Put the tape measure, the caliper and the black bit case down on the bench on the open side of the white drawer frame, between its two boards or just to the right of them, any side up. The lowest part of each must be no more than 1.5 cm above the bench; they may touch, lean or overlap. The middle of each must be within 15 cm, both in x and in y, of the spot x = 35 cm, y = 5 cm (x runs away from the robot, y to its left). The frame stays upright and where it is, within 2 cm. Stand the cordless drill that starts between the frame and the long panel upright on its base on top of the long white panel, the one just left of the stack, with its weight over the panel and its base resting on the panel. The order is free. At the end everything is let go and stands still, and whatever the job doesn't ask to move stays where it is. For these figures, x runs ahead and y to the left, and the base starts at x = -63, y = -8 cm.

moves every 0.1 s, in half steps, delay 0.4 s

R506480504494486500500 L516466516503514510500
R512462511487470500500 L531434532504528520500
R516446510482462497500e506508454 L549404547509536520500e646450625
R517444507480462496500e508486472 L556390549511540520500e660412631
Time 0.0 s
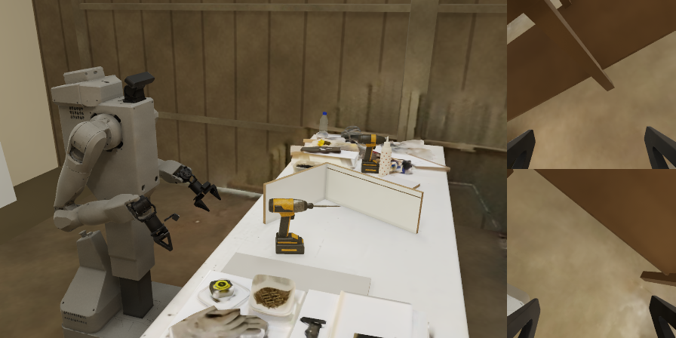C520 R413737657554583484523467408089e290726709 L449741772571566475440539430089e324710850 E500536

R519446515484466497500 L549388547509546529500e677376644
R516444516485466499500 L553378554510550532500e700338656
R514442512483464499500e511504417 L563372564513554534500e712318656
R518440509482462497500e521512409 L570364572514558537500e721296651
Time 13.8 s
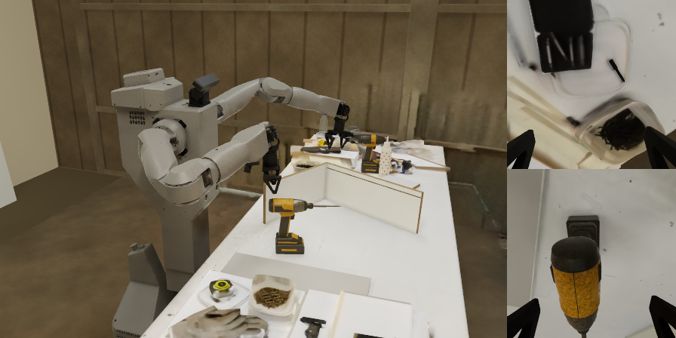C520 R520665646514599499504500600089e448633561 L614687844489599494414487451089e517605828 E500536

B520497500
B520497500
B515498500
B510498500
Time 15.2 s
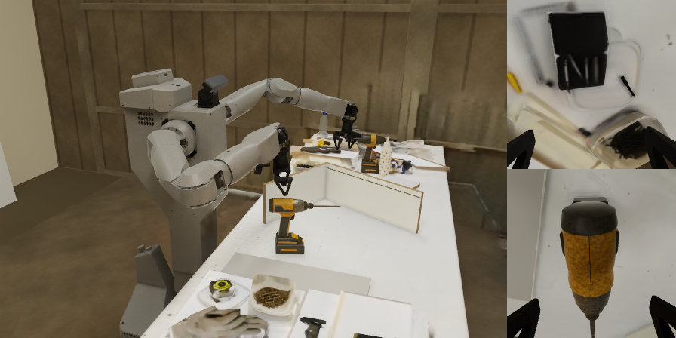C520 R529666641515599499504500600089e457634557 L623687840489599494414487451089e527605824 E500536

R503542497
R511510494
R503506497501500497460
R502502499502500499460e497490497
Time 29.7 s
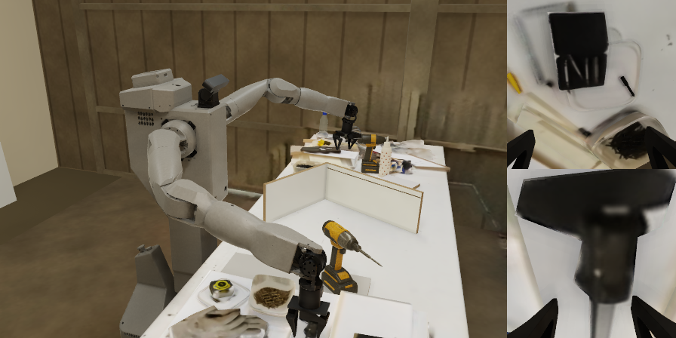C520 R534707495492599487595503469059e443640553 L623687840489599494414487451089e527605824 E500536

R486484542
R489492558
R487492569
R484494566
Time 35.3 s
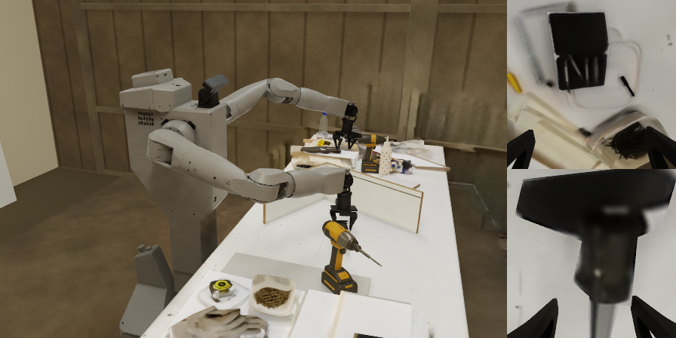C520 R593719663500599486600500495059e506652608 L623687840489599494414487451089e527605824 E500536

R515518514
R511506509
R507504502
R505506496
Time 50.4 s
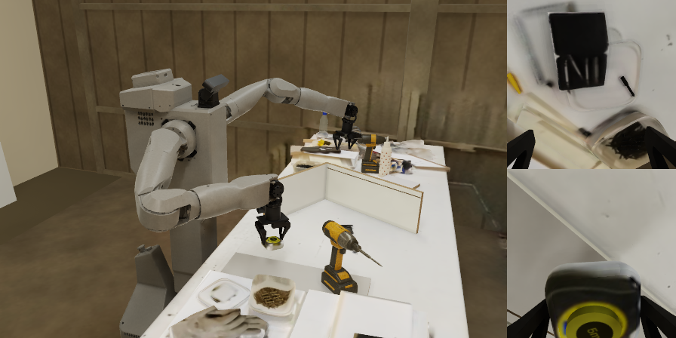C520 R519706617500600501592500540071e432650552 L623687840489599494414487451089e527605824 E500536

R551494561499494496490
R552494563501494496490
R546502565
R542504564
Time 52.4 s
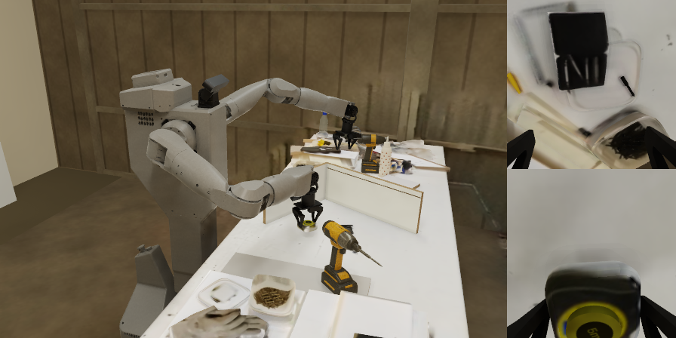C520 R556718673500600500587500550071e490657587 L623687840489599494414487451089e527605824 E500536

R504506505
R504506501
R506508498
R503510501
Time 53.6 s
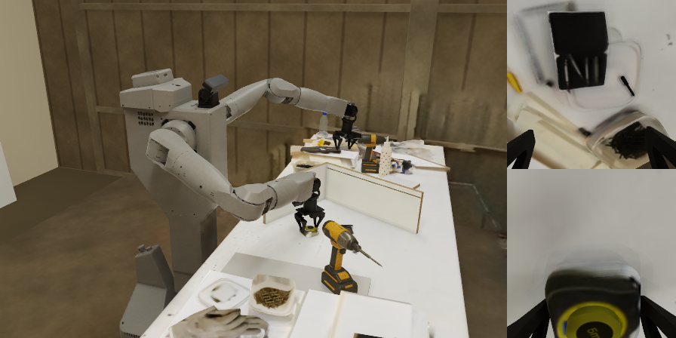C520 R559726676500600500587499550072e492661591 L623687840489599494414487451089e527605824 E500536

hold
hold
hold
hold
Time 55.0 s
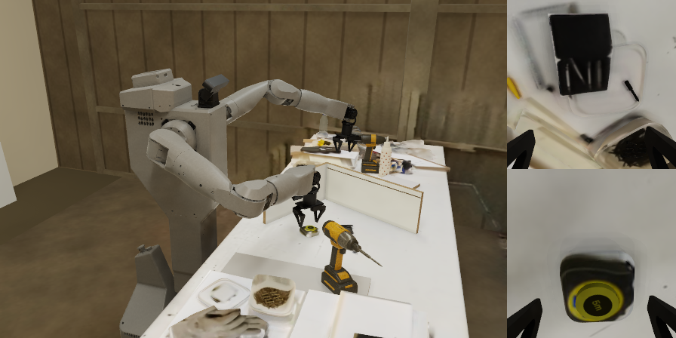C520 R559717676500600500586500551085e492657589 L623692841489599493414487451089e527607823 E500536

R481494439510500493500e448506435 L497562509
R472492433512500492500e437510428 L501572504
R476492419508502491500 L498578507
R476496424510502491500 L494582506500500500500
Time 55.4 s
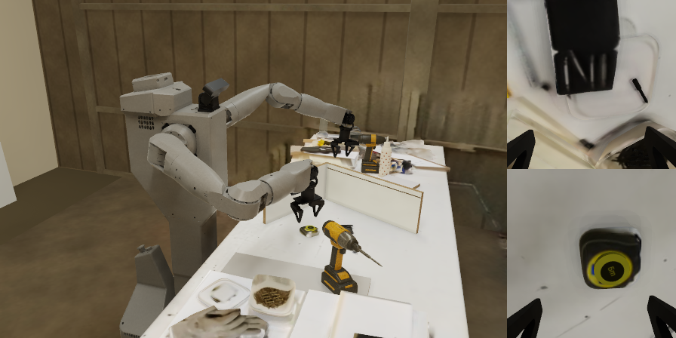C520 R556710670502600504586496551085e488656581 L621700845489599493415487449089e528611822 E500536

R484504455507500496500 L499558503499500503500
R482506455505500496500 L499560503
R480500452508498493500 L501544504
R473494435512500492500 L501528504
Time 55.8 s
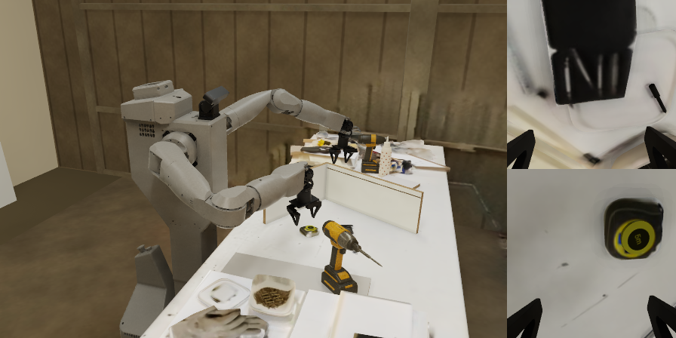C520 R551706658508599511585487551085e477658570 L621711846491599494414489450089e529618821 E500536

R485502446507504496500 L501512502
R485500454505504496500 L502506499
R483496466507500496500
R478494463507500496500
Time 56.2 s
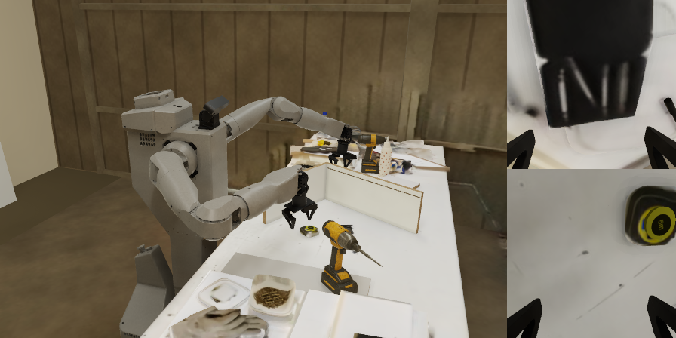C520 R546705649511598517583482552085e466663562 L620720846490599493414488450089e529627821 E500536

R488498468
R491500478504500499500
R491498486
R488498483504500499500
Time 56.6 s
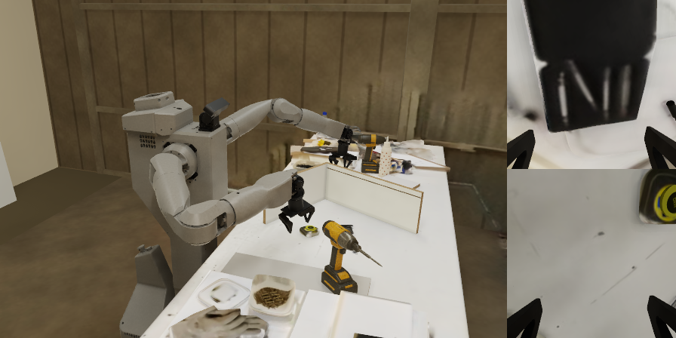C520 R543704640514597521583477551085e456664557 L621720846489599493414487450089e529628820 E500536

R489500480
R491500484504502499500
R494500487506500498500
R494498487
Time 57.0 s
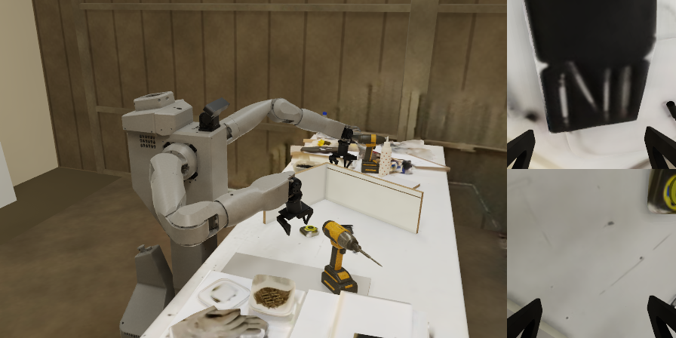C520 R541703635515596523583475550085e450664554 L621720846489599494414488450089e529628820 E500536

R493500485
R495500491
R497500497
hold
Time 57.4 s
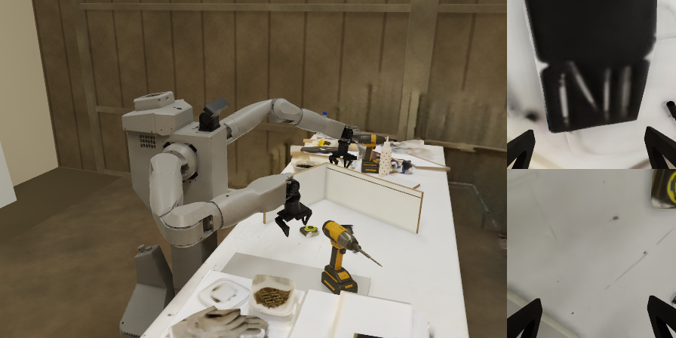C520 R540703632516596525583473550085e446663553 L621720846489599494414488450089e529628820 E500536

hold
hold
hold
hold
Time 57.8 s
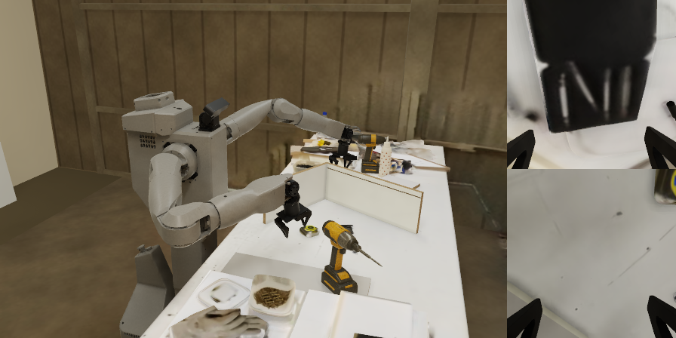C520 R540703630517595525583473549085e444663552 L621720846489599494414488450089e529628820 E500536

L498518501
L496532501
R500504500 L496532499
R500504500 L493524498
L487518494
R502496499 L486512494
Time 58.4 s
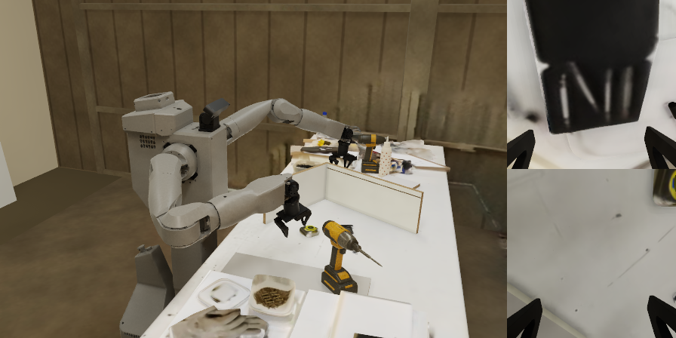C520 R539703631516595526583473549085e444664552 L621721846490599494414488450089e529629820 E500536

L488506495
L493506498503500495500
L493512498507500489500
L493508498504500492500
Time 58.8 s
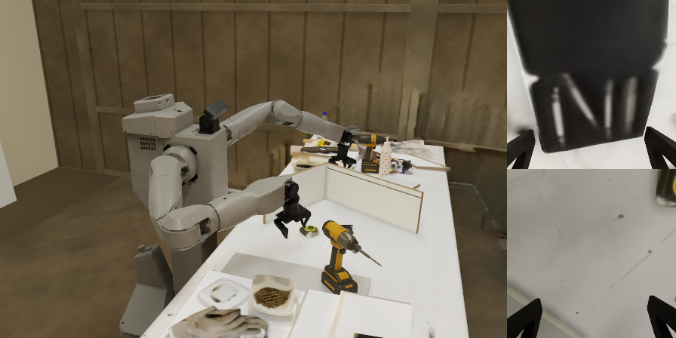C520 R539704631516595526583473549085e444666552 L620725845490599494414488451089e529631821 E500536

L494506496502500493500
L498510494505500490500
L498510494504500492500
L496504495
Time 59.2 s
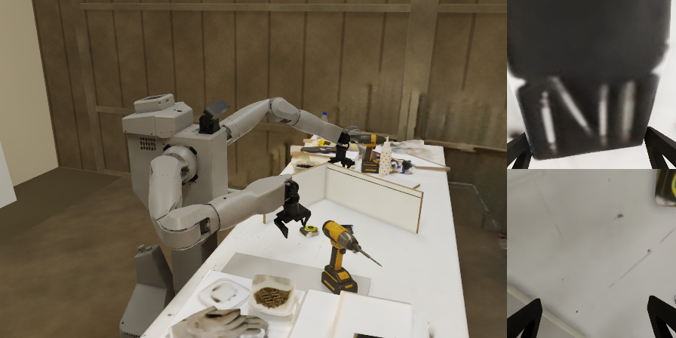C520 R539703631516595525583473549085e444665552 L619727844495600497413494451089e526627822 E500536

L497504499
L496504499500498500485
L496504499500498500485
L496504499500498500487
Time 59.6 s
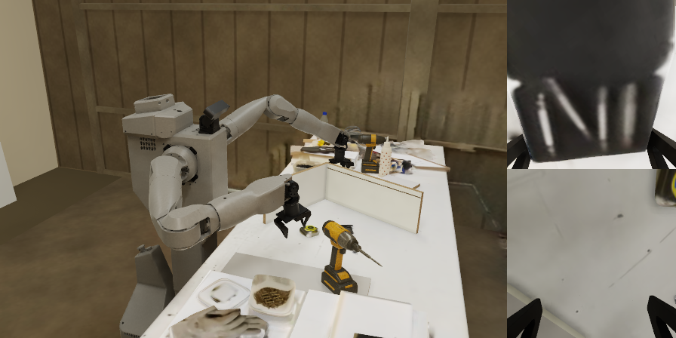C520 R539703631516595525583473549085e444665552 L619728844500600500413500452089e524625824 E500536

L496504501500500500487
L498504501500500500487
L498504501
L498504501
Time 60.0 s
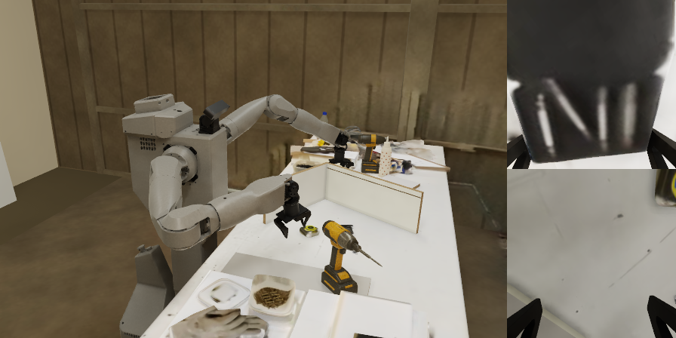C520 R539703631516595525583473549085e444665552 L619728843500600500413500451089e524625825 E500536

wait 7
L498454494
L497406490
L505364484
L519344479500500494490
L516340465500502494490
L511348463500502494490e463436497
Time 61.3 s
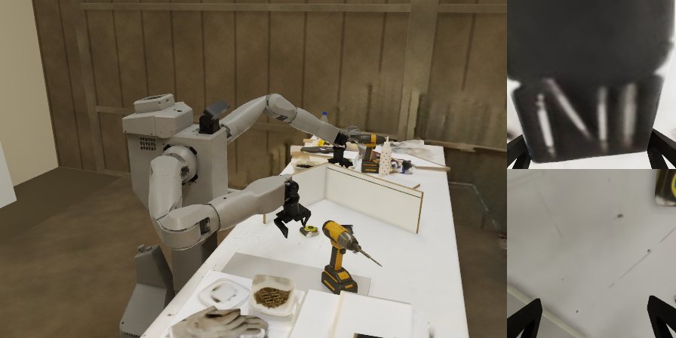C520 R539703631516595525583473549085e444665552 L614725844496600500413497450089e522621825 E500536

L503362451e461440498
L496374441
L487390422499508496490
L485396408501516496490
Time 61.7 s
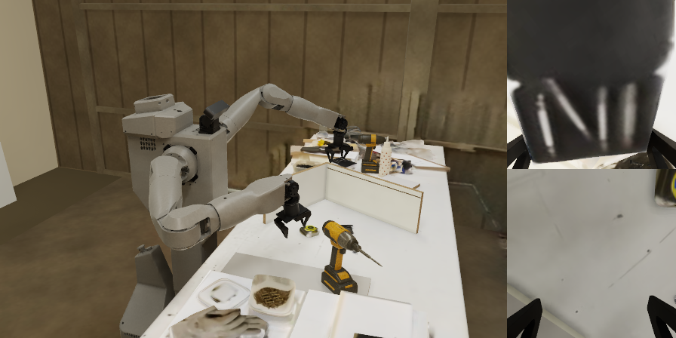C520 R539703631516595526583473549085e444665552 L615702841498600500413498450088e516610825 E500536

L486424410499520496490
L486444423501518497490
L486460431501518497490
L492472454499512498490e486490502
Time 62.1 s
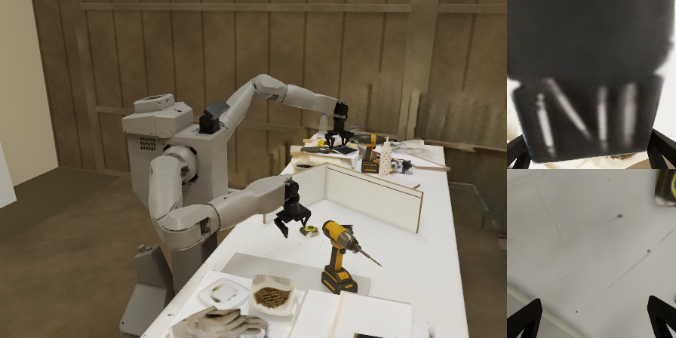C520 R539703631516595526583473549085e444665552 L612681830498600500412499453088e509599824 E500536

L490480451499512498490e487494504
L489482439499512496490
L482484430499514498490
L482484424499514498490
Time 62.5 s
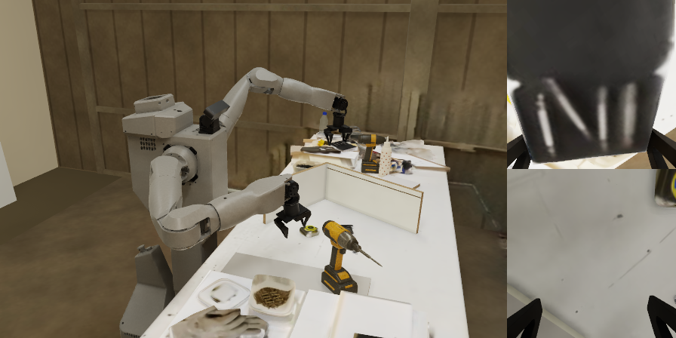C520 R539703631516595526583473549085e444665552 L608672814498600500406498465088e504591821 E500536

L486482423501514497490
L484484425501514497490
L484488425499514498490e496492493
L484490425499514498490e497496497
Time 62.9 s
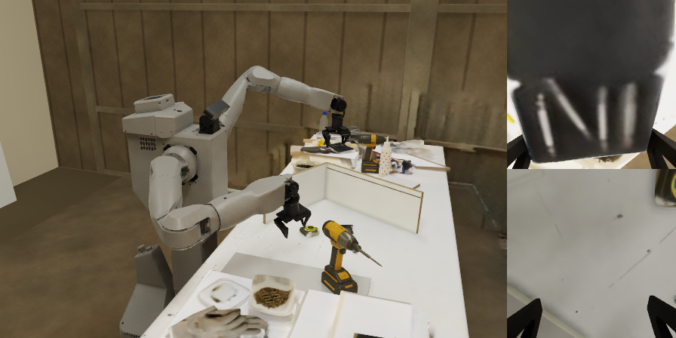C520 R539703631516595526583473549085e444665552 L605672803498600500404498472088e503589821 E500536

L483492428499512498490
L482496432499512498490
L482494430499514498490
L482490426499514498490
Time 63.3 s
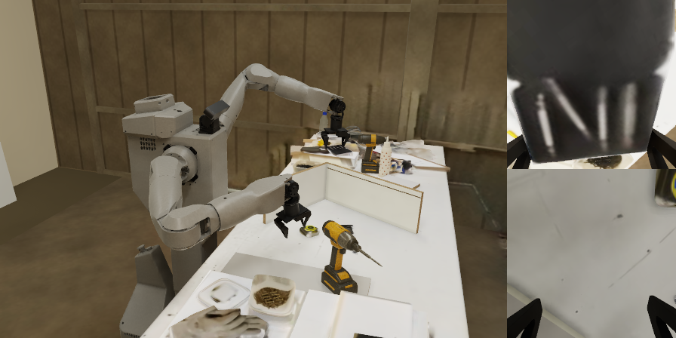C520 R539703631516595526583473549085e444665552 L601669786499600500401499483088e502586819 E500536

L484490425501512497490
L482494426501512497490
L482496426500514500490e512498484
L481496428500514500490e514500485
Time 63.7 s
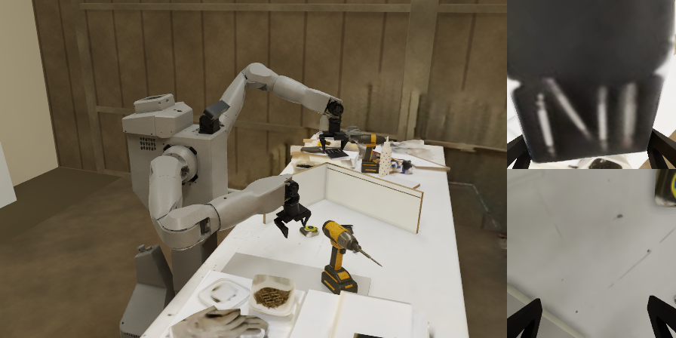C520 R539703631516595526583473549085e444665552 L596670775499600499400499491088e502585817 E500536

L482500430500512500490
L482502432502512499490
L482502426502514499490
L482504424500516500490
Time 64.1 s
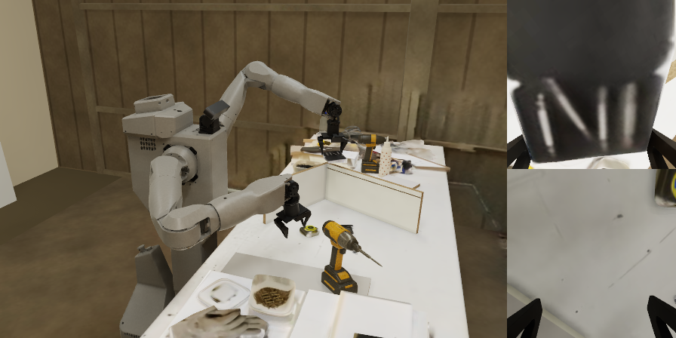C520 R539703631516595526583473549085e444665552 L592669760500600499400500500088e503582813 E500536

L480508426500514500490
L482518432500516500490
L482526432500518500490e528510476
L483536434500516500490e533516479
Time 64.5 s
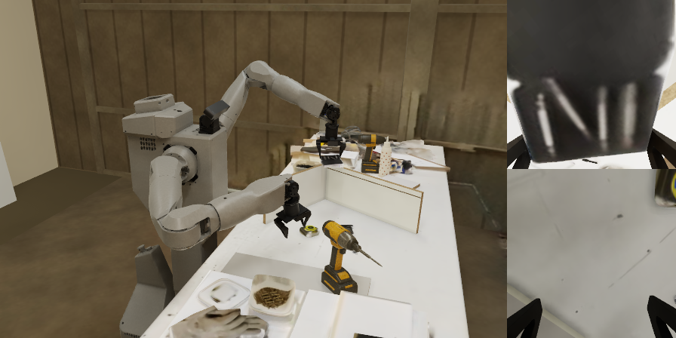C520 R539703631516595526583473549085e444665552 L588669747499600500400499509088e506582809 E500536

L485546442500514500490
L487556454502508499490
L488562458
L488566464
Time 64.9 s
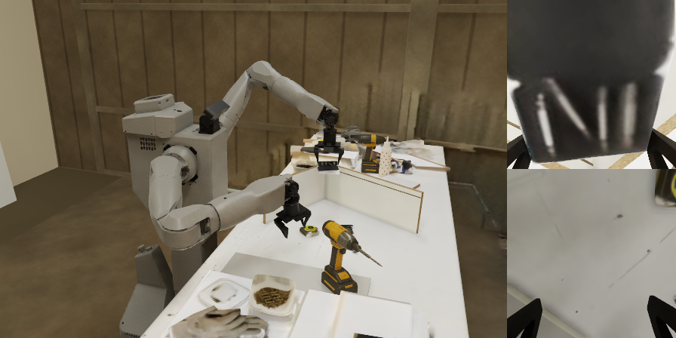C520 R539703631516595526583473549085e444665552 L584672733500600499402500520088e511582804 E500536

L492568469
L496572480
L495574485e538542494
L496574489e537544497
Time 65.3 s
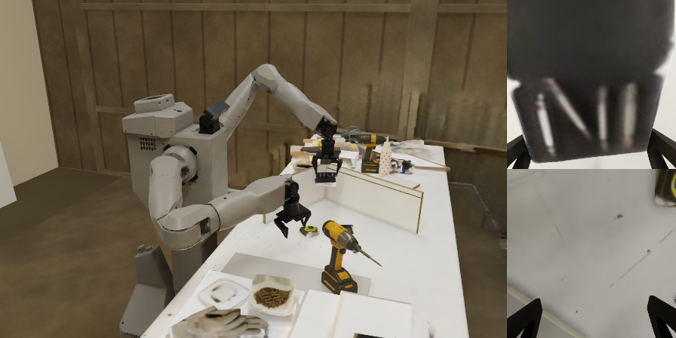C520 R539703631516595526583473549085e444665552 L582684724501600500403501525088e517585800 E500536

L498576492
L501576497
L501576497
L499572496
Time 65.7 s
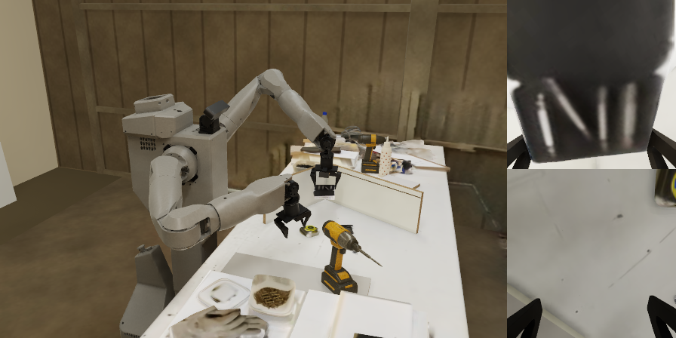C520 R539703631516595526583473549085e444665552 L581697721501600500403500525088e524591797 E500536

L498562494
L500546494
L502536493e513506475
L506528492e510498472
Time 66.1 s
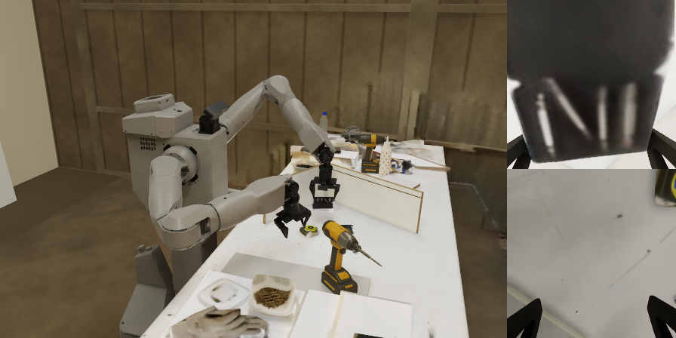C520 R539703631516595526583473549085e444665552 L580713721500600501403500525088e529598796 E500536

L507520489
L505518490
L504516492
L504514492e505494475
